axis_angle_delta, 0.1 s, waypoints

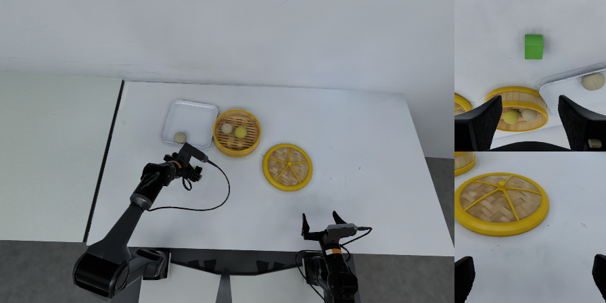R 166 -286 103, 89 3 -45, 9 -99 11, 100. L 329 180 145, 44 -24 -87, 51 86 2, 68. Camera 55 38 947, 38 1 -92, 3 -100 0

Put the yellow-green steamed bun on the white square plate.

left position: 5.8 -6.1 -0.1; rotation: 0.00 0.16 -0.99 13.5; gripper: 6.8
